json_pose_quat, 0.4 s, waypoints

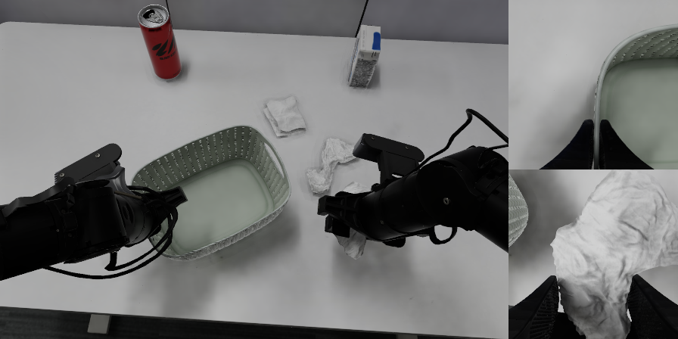R 219 -128 135, 13 27 -95, -4 -96 -28, 46. L 212 158 123, 34 5 -94, 51 -85 14, 3. Camera 24 -12 678, 45 3 -89, 8 -100 0
{"right": {"position": [0.219, -0.128, 0.135], "rotation": [0.139, -0.988, 0.027, -0.061], "gripper": 0.046}, "left": {"position": [0.212, 0.158, 0.123], "rotation": [0.022, 0.946, 0.274, 0.174], "gripper": 0.003}}

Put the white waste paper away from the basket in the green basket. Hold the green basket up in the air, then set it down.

{"right": {"position": [0.221, -0.017, 0.223], "rotation": [0.341, -0.935, 0.065, 0.076], "gripper": 0.002}, "left": {"position": [0.212, 0.158, 0.122], "gripper": 0.000}}
